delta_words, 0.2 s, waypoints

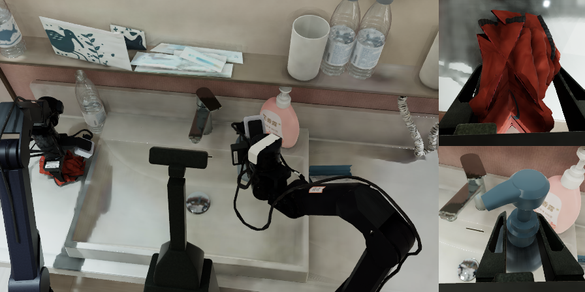R 65 826 619, -12 30 95, 99 -3 14, 29. L -445 1058 675, 1 100 3, 2 2 -100, 67. Camera 1092, -1 82 58, 100 1 0

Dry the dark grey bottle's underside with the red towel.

R right 3 up 14 away 1 tipaway 2 tipleft 2 close 29 L left 3 up 32 near 2 tipaway 5 close 40
